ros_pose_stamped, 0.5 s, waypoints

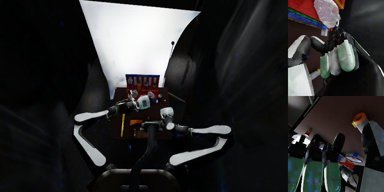R 355 -179 57, 1 54 -84, -100 3 0, 37, tips 47 103 68, 47 41 74, 21 76 6, 35 74 -11, 48 72 -25. L 506 -31 81, 27 -22 -94, 18 -95 27, 0, tips 31 -83 69, 31 -56 70, 20 -73 13, 36 -71 1, 49 -73 -16. Camera -101 -20 1123, 54 0 -84, 0 -100 1
right_pose: {position: {x: 0.3553, y: -0.1785, z: 0.0573}, orientation: {x: -0.669, y: 0.687, z: 0.197, w: 0.203}}
right_gripper: {position: 0.0370}
right_thumb: {thumb_x: 0.0465, thumb_y: 0.1031, thumb_z: 0.0684}
right_index: {index_x: 0.0475, index_y: 0.0414, index_z: 0.0739}
right_middle: {middle_x: 0.0215, middle_y: 0.0760, middle_z: 0.0056}
right_ring: {ring_x: 0.0346, ring_y: 0.0735, ring_z: -0.0105}
right_little: {little_x: 0.0481, little_y: 0.0725, little_z: -0.0250}
left_pose: {position: {x: 0.5060, y: -0.0308, z: 0.0811}, orientation: {x: 0.979, y: 0.106, z: 0.125, w: 0.124}}
left_gripper: {position: 0.0000}
left_thumb: {thumb_x: 0.0312, thumb_y: -0.0832, thumb_z: 0.0687}
left_index: {index_x: 0.0305, index_y: -0.0562, index_z: 0.0703}
left_middle: {middle_x: 0.0199, middle_y: -0.0730, middle_z: 0.0134}
left_ring: {ring_x: 0.0358, ring_y: -0.0715, ring_z: 0.0013}
left_little: {little_x: 0.0489, little_y: -0.0729, little_z: -0.0158}

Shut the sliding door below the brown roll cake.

right_pose: {position: {x: 0.3554, y: -0.1785, z: 0.0575}, orientation: {x: -0.669, y: 0.687, z: 0.197, w: 0.203}}
right_gripper: {position: 0.0441}
right_thumb: {thumb_x: 0.0466, thumb_y: 0.1024, thumb_z: 0.0683}
right_index: {index_x: 0.0475, index_y: 0.0415, index_z: 0.0738}
left_pose: {position: {x: 0.5145, y: -0.0402, z: 0.0722}, orientation: {x: 0.979, y: 0.092, z: 0.137, w: 0.122}}
left_thumb: {thumb_x: 0.0314, thumb_y: -0.0831, thumb_z: 0.0685}
left_index: {index_x: 0.0305, index_y: -0.0561, index_z: 0.0703}
